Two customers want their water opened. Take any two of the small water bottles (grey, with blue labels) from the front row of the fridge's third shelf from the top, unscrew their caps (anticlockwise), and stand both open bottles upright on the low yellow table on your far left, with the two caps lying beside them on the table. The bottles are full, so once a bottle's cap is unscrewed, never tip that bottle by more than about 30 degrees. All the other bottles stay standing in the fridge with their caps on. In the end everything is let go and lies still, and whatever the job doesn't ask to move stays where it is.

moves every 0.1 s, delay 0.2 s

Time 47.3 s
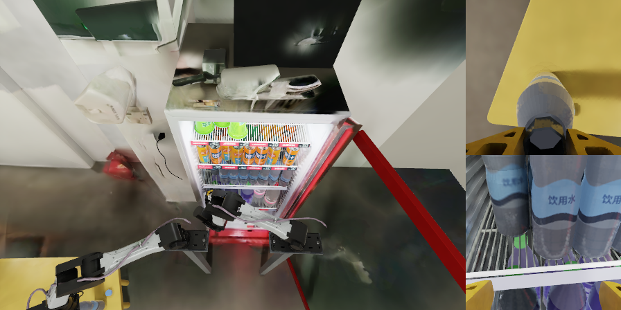C557 R486781378515521596599497485066 L327801245474596487458501591024

L490497489499500504490
L493500491499500503490
L495502492
L497505493
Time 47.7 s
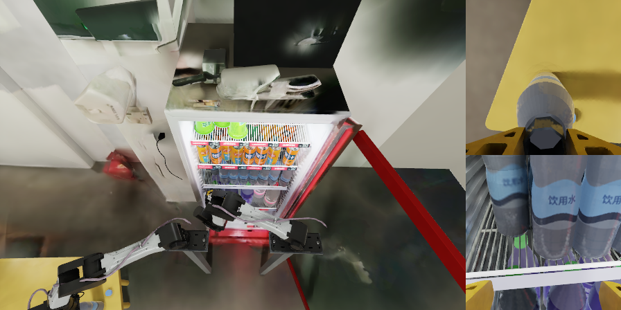C557 R486781378515521596599497485066 L325802244473595487458501591024

L499505493
L501505494
L502505495
L502505495
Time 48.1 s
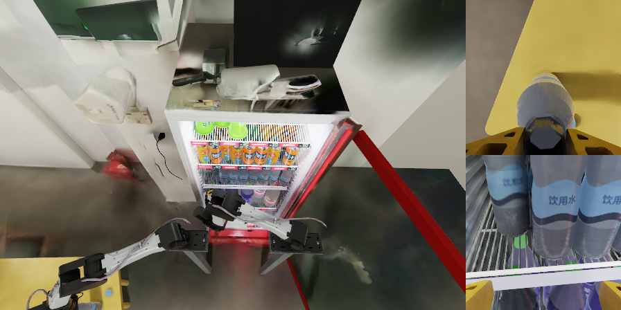C557 R486781378515521596599497485066 L324802244471595486458501591024

L502505495
L503505496
L504505497
L504505498
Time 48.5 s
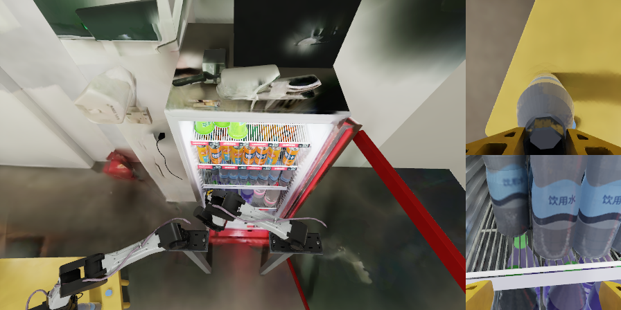C557 R486781378515521596599497485066 L323802243471595486457500591024

L504505499
L504505499
L504505500
L504505500
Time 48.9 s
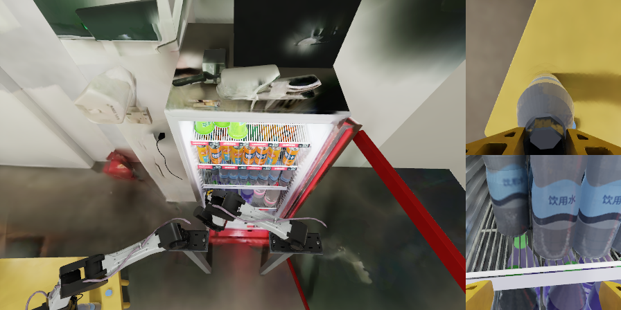C557 R486781378515521596599497485066 L323803243470594486457499590024

L504504500
L504504500
L504504500
L504504500
L504504500
L504504500
R501500515500503500500 L504503500
R502500530500506500500 L504501501
R504501542499509499500 L504500501
R509506531498507497500 L504500500
R514510528498508497500 L504500500500499499527
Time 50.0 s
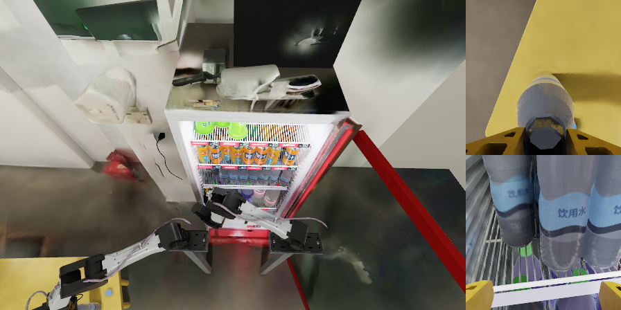C557 R483779384518521596598500482066 L323803243470594486458500591024

R519514528497510496500 L504500501500499499527
R518515525498510497500 L505500502501499499521
R524517524499511499500 L503498506
R527521518499510498500 L500496507
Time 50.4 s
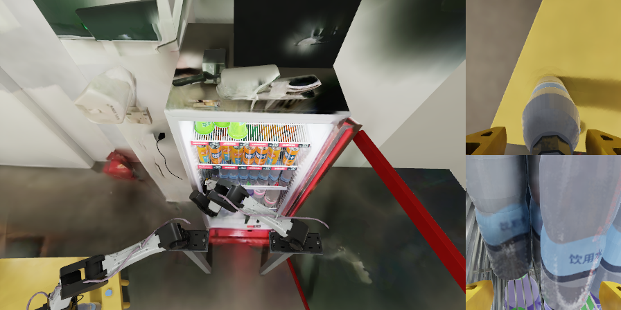C557 R484776396527522594596499472066 L324803241470594484457501590049

R525522512499509498500 L498479505501506500500
R525522512499508498500 L494461503501511501500
R526522514499508499500 L490446501500514502500
R526523512498507499500 L477437493498513507500
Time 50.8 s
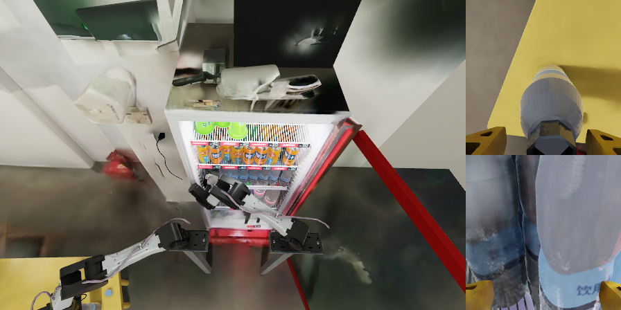C557 R485775401535521591594498465066 L328806243474596487458501591049

R524523507498505499500 L470432490498512510500
R524522507498505499500 L474438492499511509500
R524521507498504498500 L481448496500510507500
R524521507498504498500 L484455497500509506500
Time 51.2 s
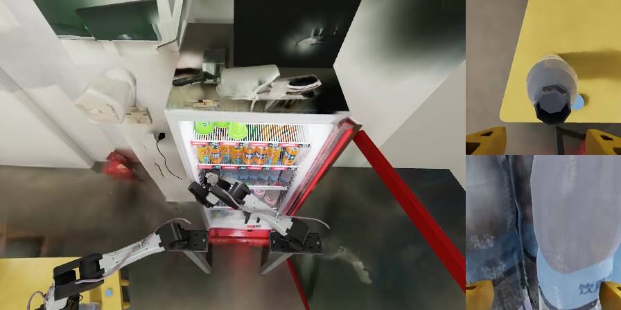C557 R486776403537521591593499463066 L329796243475596490469502595049

R525522507497504498500 L484459497500508506500
R523521506496504497500 L483459497500507507500
R522520506496503497500 L482459496500506508500
R500500500500500500500 L500500500500500500500
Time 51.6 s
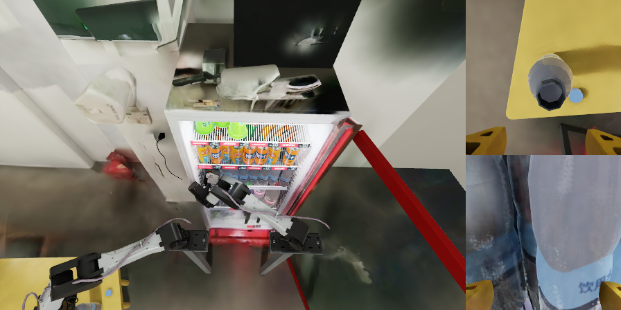C557 R486776403537519591592501462066 L329792243475597492475502597049

R500500500500500500500 L500500500500500500500
hold
hold
R501501490500497499500
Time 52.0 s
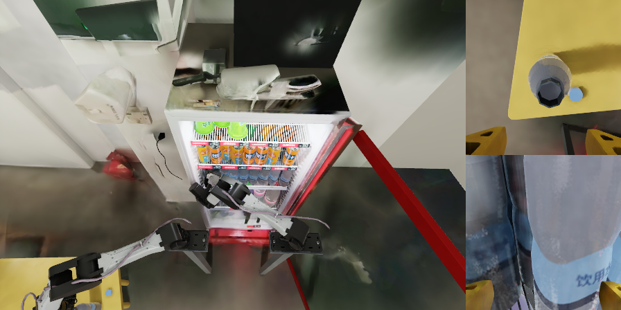C557 R487778403537520590592499462066 L329790243474596493478501598049

R502502479499494499500
R502504466497491497500
R495502457497489495500
R482492460499488497500
R477486462500488498500
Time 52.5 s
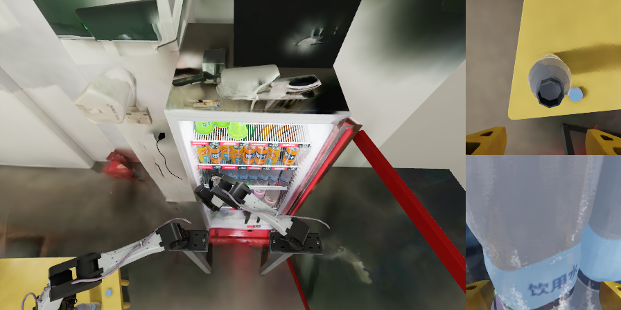C557 R494783399536522591593499463066 L329790243474596493478501598049

R474482468501489500500
R474480472502490501500
R474478475502491501500
R474478477502492501500
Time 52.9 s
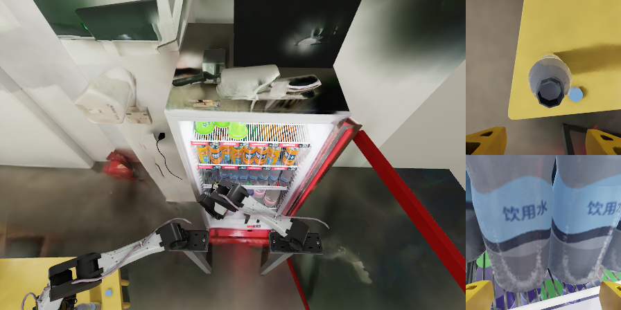C557 R495786391530523592595495470066 L329790243474596493478501598049

R475478478502493501500
R475478479503493502500
R476478479503493503500
R476478479503493503500
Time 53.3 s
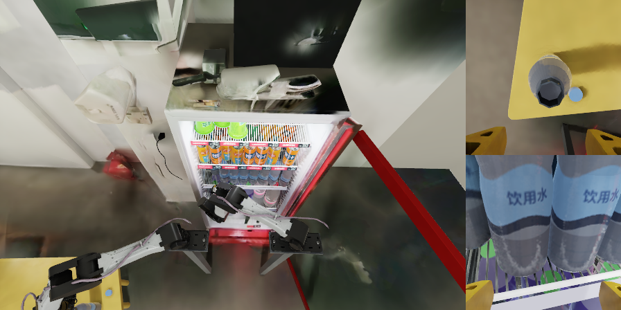C557 R494786388528524593596494473066 L329790243474596493478501598049

R476479481503494502500
R476478484503494503500
R476477486503495503500
R478478487503495503500
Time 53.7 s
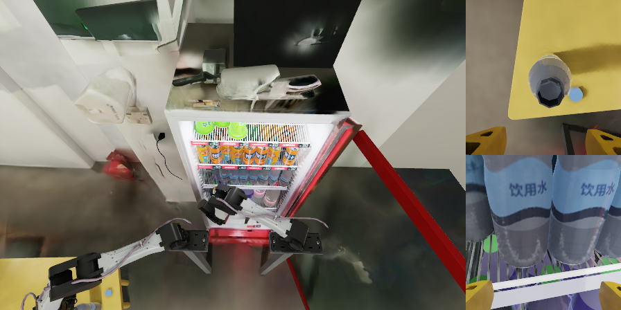C557 R494787385526524594597494475066 L329790243474596493478501598049

R477478487503495502500
R478478487502495502500
R480480490502496502500
R488485494502498502500
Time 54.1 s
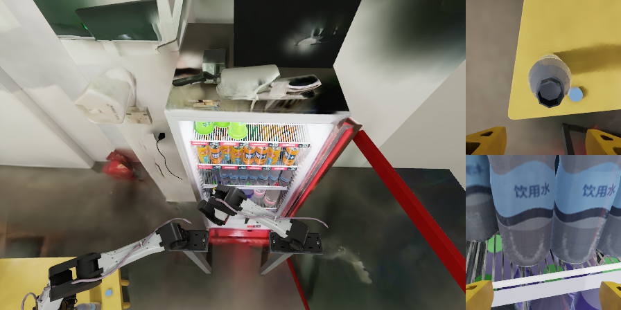C557 R492785384524523594597495477066 L329790243474596493478501598049

R498494498
R504501498
R504502499
R503501499
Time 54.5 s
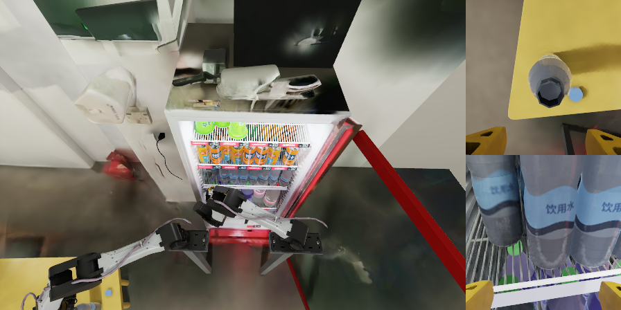C557 R487781382520523595598498480066 L329790243474596493478501598049

R502502499
R502502499
R501502500
R501502500
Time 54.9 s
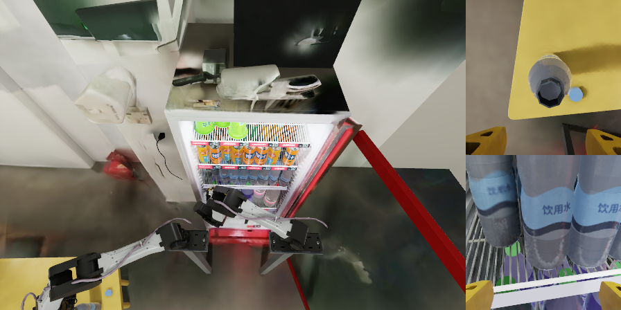C557 R488781382521522595598498479066 L329790243474596493478501598049

R501502500
R501502500
R500502500
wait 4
R501502515501503499500
R502501529502505499500
R502502530502505499500
R511505533501506496500
R512507531500505496500
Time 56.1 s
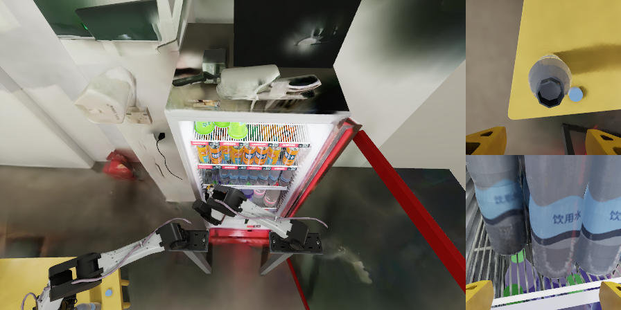C557 R486779387522520595597500478066 L329790243474596493478501598049

R510507525499504496500
R510506523499503497500
R508506520499502498500
R507508517
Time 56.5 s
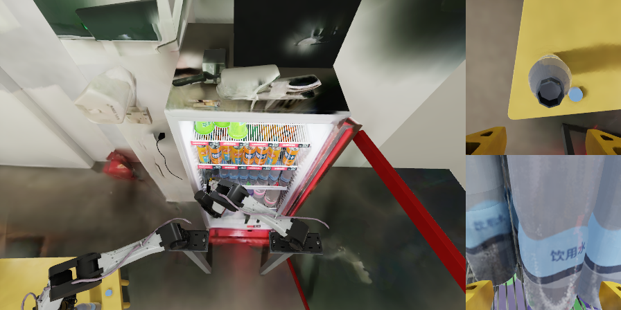C557 R489779396528518594596499471066 L329790243474596493478501598049

R507509516498501498500
R505509514
R504508513
R503509512
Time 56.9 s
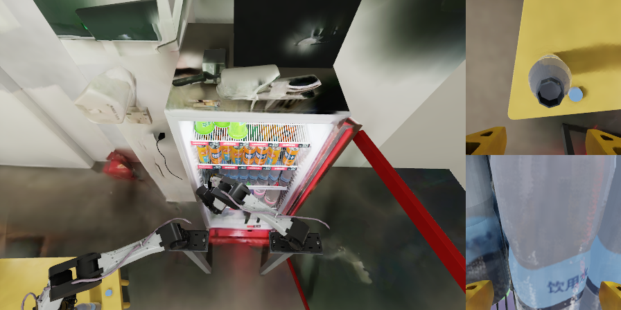C557 R491779401532517593595498468066 L329790243474596493478501598049

R503509512
R503509512
R503509510498499500500
R503509508
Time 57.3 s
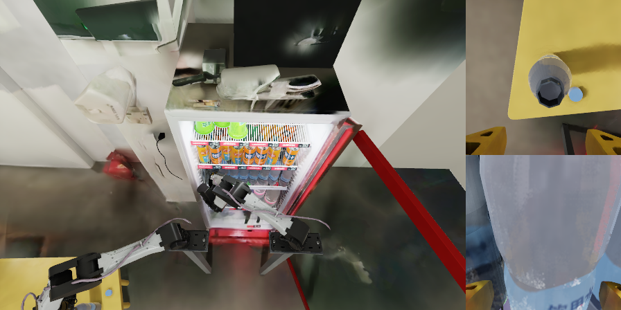C557 R492779404532517593595498468066 L329790243474596493478501598049

R503509506
R504509506
R504509506
R503508505
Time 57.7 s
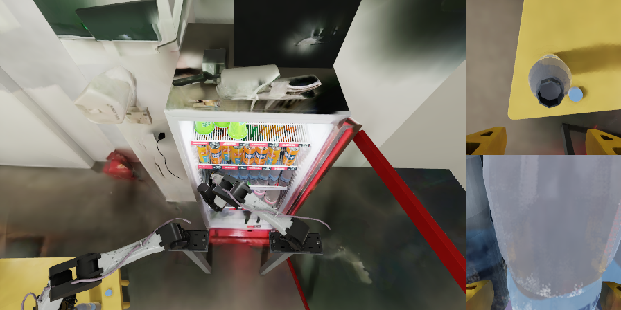C557 R491779404532517593595498468066 L329790243474596493478501598049

R503508504
R503507502
R502505502
R503505501
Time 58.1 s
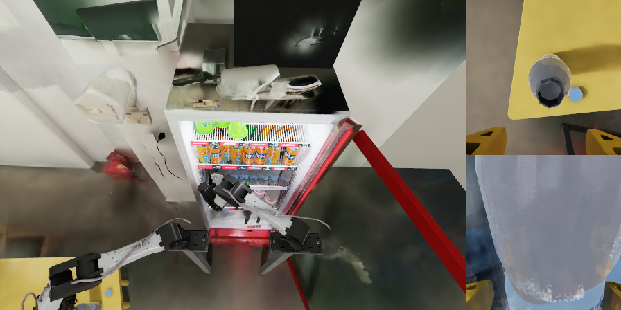C557 R492779405532517593595498468066 L329790243474596493478501598049

R503504501
R503504500
R502503500
R502502500
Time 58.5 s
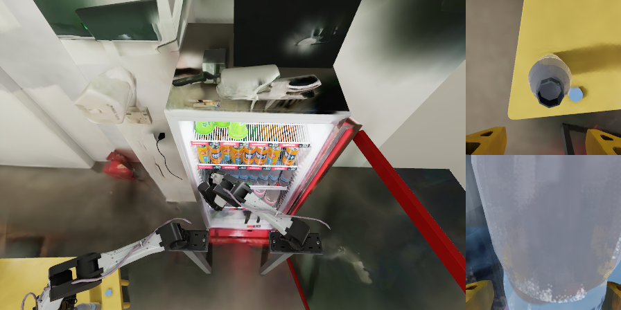C557 R492780406532518593595498468066 L329790243474596493478501598049

R502502500
R502501500
R502501500
R502500500
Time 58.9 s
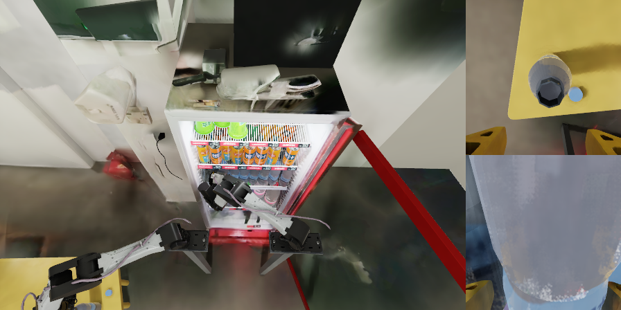C557 R492780406531518593595497469066 L329790243474596493478501598049

hold
R502500501500501500494
R502500503500500500494
R501500503
R500499503
R500499503
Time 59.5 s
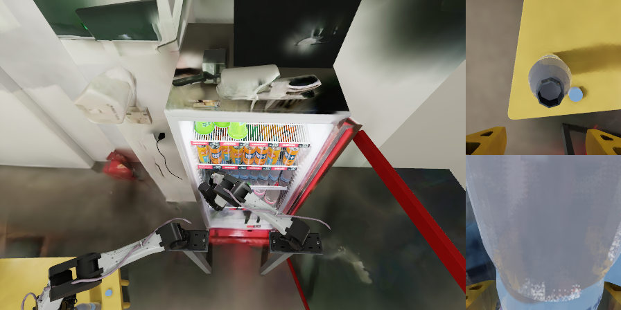C557 R492781406532518593595497468060 L329790243475596493478501598049

R500498503
R500498502
R500498502
R500498502
R500497502
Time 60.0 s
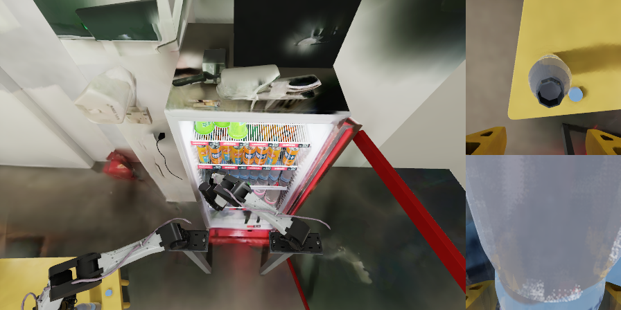C557 R493781406532519593595497468060 L329790243475596493478501598049

R500498502
R500498502
R500497502
R500497502
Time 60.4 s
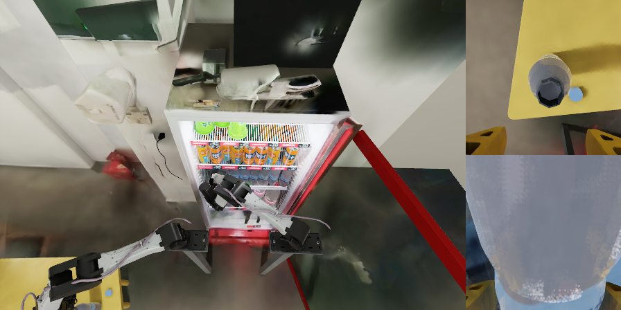C557 R493781406531518593595497469060 L329790243475596493478501598049

R500497502
R500497502501501500460
R500497501501501500460
R498497502500500500460
R498497502500500500460
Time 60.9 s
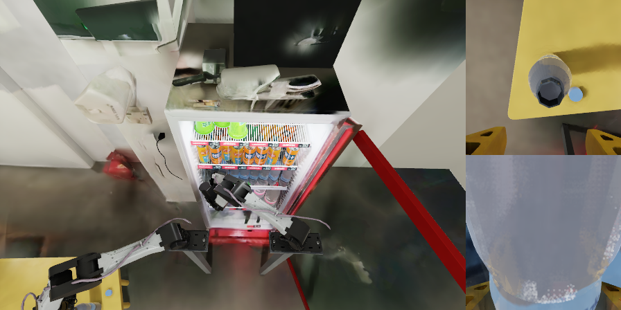C557 R493781406532518593595497468055 L329790243475596493478501598049

R498497502500500501460
R498497502
R498497502
R498497502
R498497502
R498497502
R498497502
R498497501
R498497502
R498497501
R498497502
R498497502
R497497501
R498497502
R496495498 L508493511499506499500
R495494494 L517487521499512499500
R494493491 L523479528498516498500
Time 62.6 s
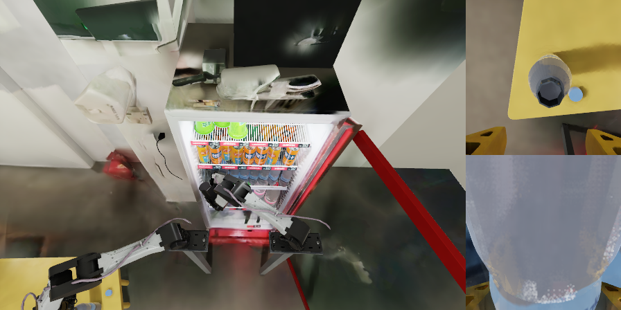C557 R493781406532518593595497468054 L329790244474596493478501598049

R488493477501494501490 L514464527497519501500
R483493463501489501490 L504454526496520504500
R478495451500485499490 L503454527496521505500
R478495458499488496490 L501465520497517504500
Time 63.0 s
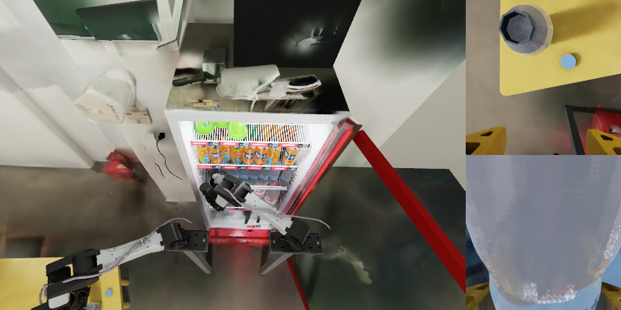C557 R493781405530518594595500470054 L341791252481598497489501599049

R471495455498485495490 L506470522498517503500
R466493451498482496490 L511471525498518502500
R461493444499479497490 L515468530498520502500
R462492454499482498490 L504469522498516504500
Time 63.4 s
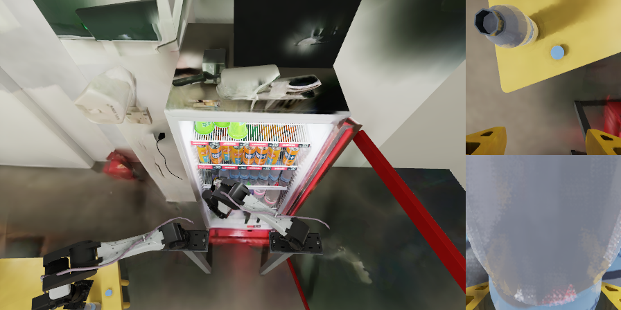C557 R493781396522518596597499477054 L345784259481598497505504600049

R458491456498481498490 L504468522498517504500
R456489455498479499490 L509469525498518503500
R456481454502481502490 L515468531498520502500
R465475467504489504490 L506473523499516503500
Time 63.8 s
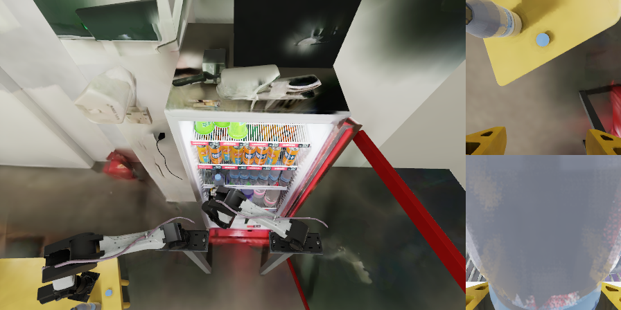C557 R486785384504523597600494497054 L351778266482598499519505598049

R467473471504489503490 L507472523499516504500
R468473472504489504490 L512471527499518503500
R465471471505487504490 L518470531499520502500
R461470473505485505490 L516468534498521503500
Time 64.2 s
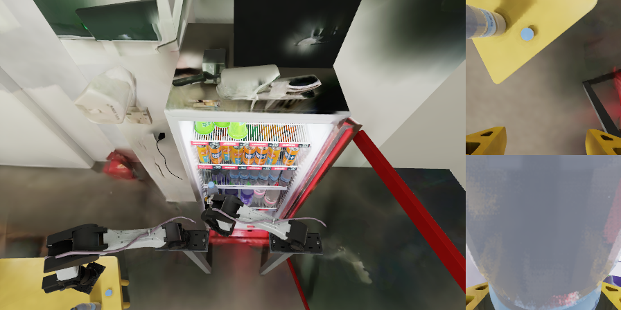C557 R479787374487526596599494515054 L356773274484599500534505594049

R460470474504483504490 L518469534498522502500
R463473477504483503490 L519471533498521501500
R463472479504483503490 L520471533498521501500
R461471479504482504490 L523472533498521501500
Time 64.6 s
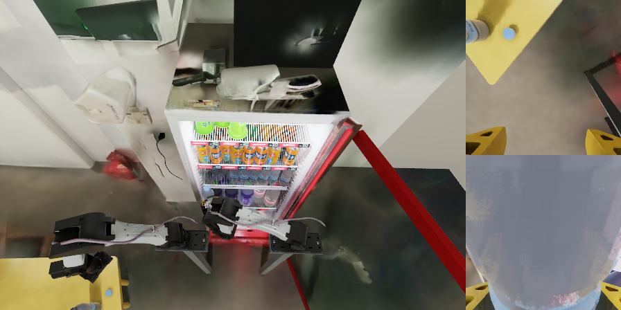C557 R473785369472526592595495530054 L363766284485599502551506586049

R461472477503482504490 L523473531498521501500
R458470477503481505490 L523474531498521500500
R454468478503481506490 L524474531498521500500
R452465479504481507490 L524475531498520500500
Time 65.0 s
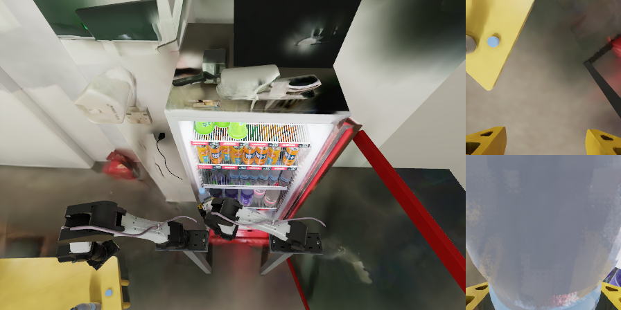C557 R468786366459528587589494544054 L370760293487599503565506576049

R449462480504481508490 L524476530498520501500
R445458481505481509490 L525476530497520501500
R442455482505481510490 L526477529497519500500
R436451484505480511490 L526477529498519500500
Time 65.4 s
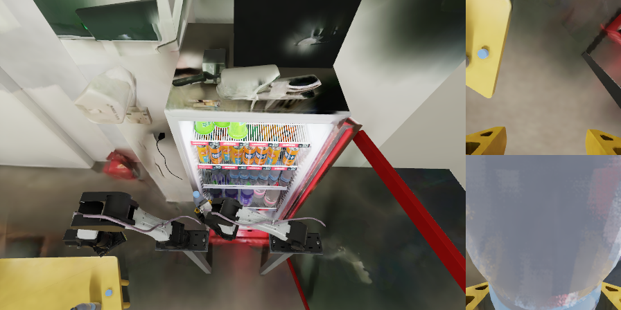C557 R461787361443533575578494562054 L378752305490599504581505559049

R444450488506486512490 L517485518498514501500
R441445489506485513490 L518485519499514501500
R449445493506490513490 L514490512499510501500
R444443492506488514490 L518486518499512501500
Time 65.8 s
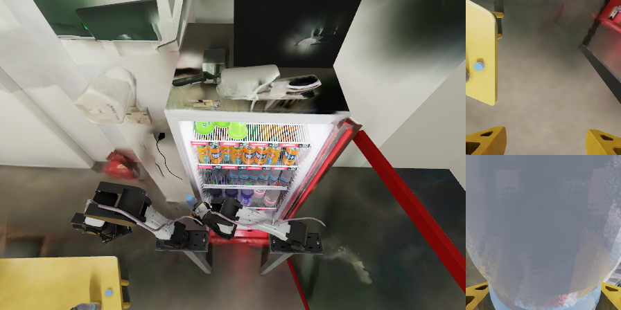C557 R453789356431535563566495575054 L384746313492600504589505544049

R449442495507492514490 L513490512499509501500
R453441496507494515490 L510493507499507501500
R448440494507491515490 L515490512499509500500
R451442495506493514490 L515491510499508500500
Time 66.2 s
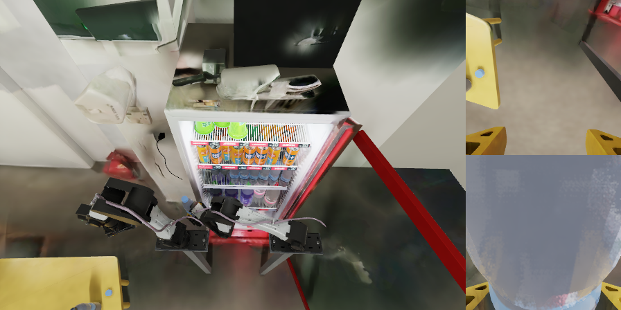C557 R448789355425536556559496581054 L388743318493600504593505536049

R454441496506495514490 L510492508500507501500
R448439493506491514490 L514490512500509501500
R451440494507492514490 L514491510500509500500
R452436496507494516490 L510492508500507501500
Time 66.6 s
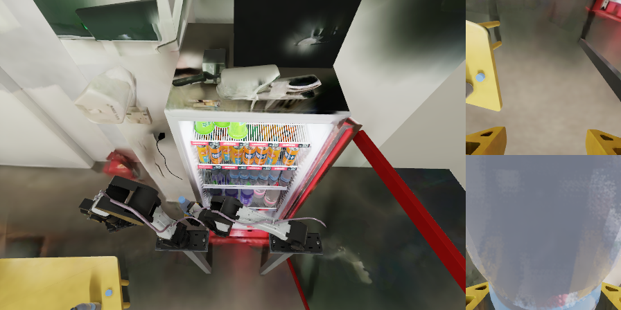C557 R445789354422536551554497584054 L390741321494600503595505530049

R458437497507497516490 L506496502500504501500
R461439498507498515490 L505498501
R462439498507498515490 L505498501
R462439498507499515490 L505498500
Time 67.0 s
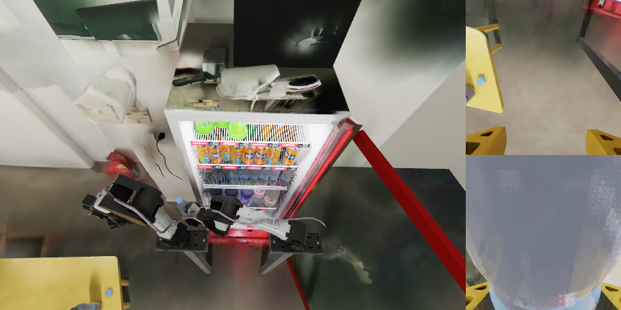C557 R442789353420537547550498587054 L392740323495600503596504526049

R455440497506494514490 L512492509500507500500
R447444494505489512490 L519487520499512499500
R443449492504484510490 L523483528499516499500
R445455489503482509490 L521482529499516499500
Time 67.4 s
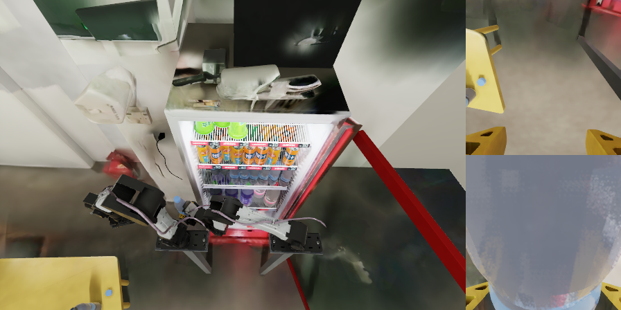C557 R437784354417531547549498587054 L395738325495600503598504521049

R447458487503480508490 L518481529499515500500
R449459487503479507490 L514479531500514501500
R452462487502480507490 L510477532501513503500
R465469489502485506490 L503482525502507503500
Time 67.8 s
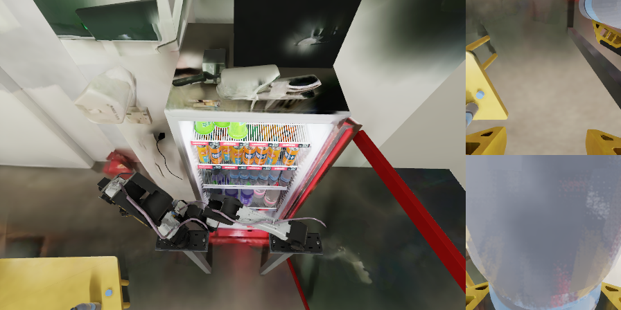C557 R423778351410527533534499594054 L406734333501600500600499500049

R478475494502490506490 L501484521501505503500
R489483497501494504490 L502485519501504502500
R494489499500497502490 L502486520501505502500
R494490500 L500487518502503502500
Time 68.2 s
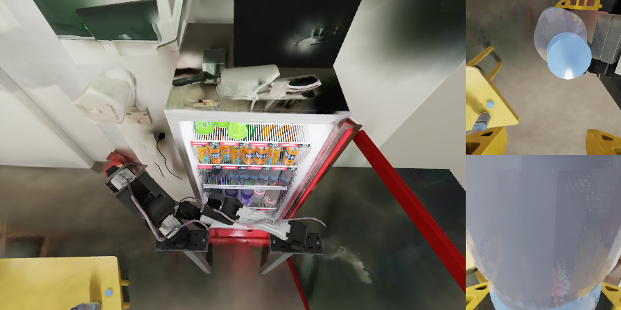C557 R414773348405523521521499598054 L410729340501600498599499486049

R494489501 L499488516502502502500
R494488501 L499490514502501502500
R494488501 L499490514502501502500
R495488501 L498490513502501501500
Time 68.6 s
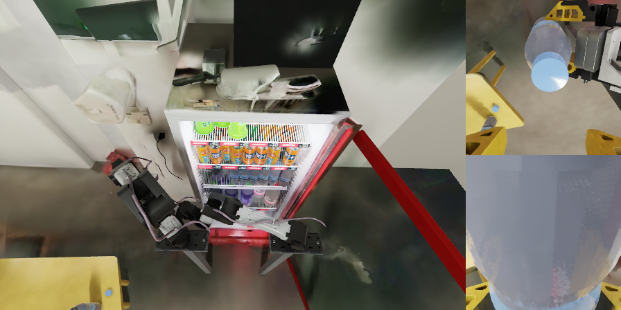C557 R414773348405524519520500598054 L413727344502600498598498480049

R495489501 L498490513502501501500
R496491501 L498491513
R497491501 L497493511
R497492501 L496495509
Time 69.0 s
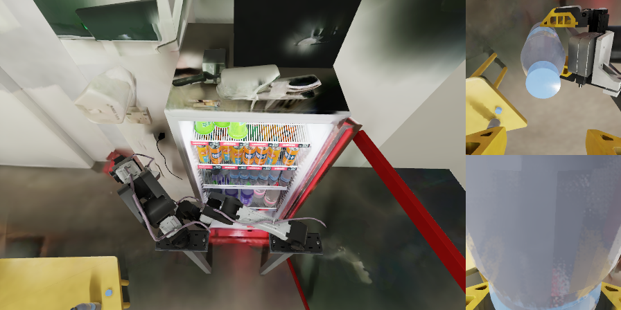C557 R413772348404523518519500598054 L414725346502600498597498476049

R498493501 L495495508
R498493501 L495496507
R498493501 L495496507
R498493501 L495496507
R498493501 L496497506
